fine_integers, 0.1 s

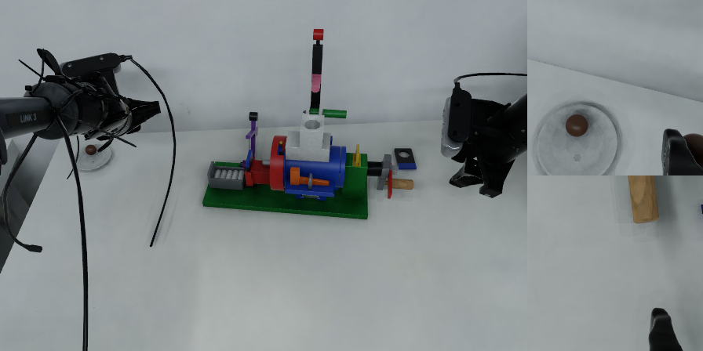R 454 -250 65, 33 25 -91, 92 -29 25, 36. L 571 286 89, 72 22 -66, 29 -96 -1, 19. Camera -12 20 547, 69 4 -72, 0 -100 -5
45356,-25026,6542,-24288,-18770,-6624,3566,57072,28648,8881,-27228,-3957,-12276,1884

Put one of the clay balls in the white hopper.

45367,-25235,6444,-24300,-18732,-6635,3614,56762,21510,11872,-27460,-2736,-12744,0
